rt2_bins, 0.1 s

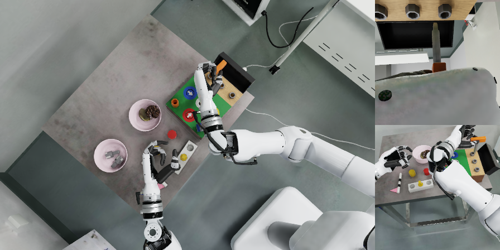R 605 -145 174, 15 -86 -49, 99 14 7, 16, tips -38 130 188, -45 166 207, -50 121 152, -70 125 143, -91 131 136. L 523 138 191, 7 -96 27, 99 4 -12, 24, tips 22 99 201, 22 159 213, 33 118 159, 55 122 155, 77 127 151. Camera 441 145 1001, 12 -11 -99, -69 -73 0

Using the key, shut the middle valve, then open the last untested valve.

0 130 128 126 128 128 128 255 128 128 128 128 128 128 128 128 128 128 128 128 128 128 128 128 128 128 128 128 128 180 128 128 128 128 128 128 128 128 128 128 128 128 128 128 128
